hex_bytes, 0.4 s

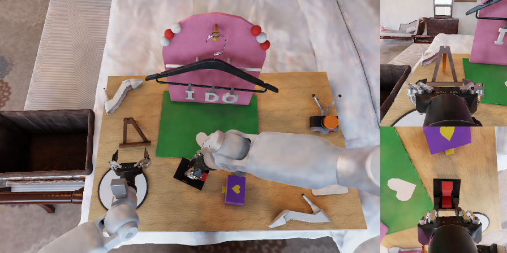R -26 909 251, -40 91 10, -38 -6 -92, 44. L -237 924 329, -7 42 91, 100 0 8, 101. Camera 1077, -2 91 41, 100 2 0

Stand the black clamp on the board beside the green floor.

8BA5DA71C9086C5B48B8F800800800800800800001
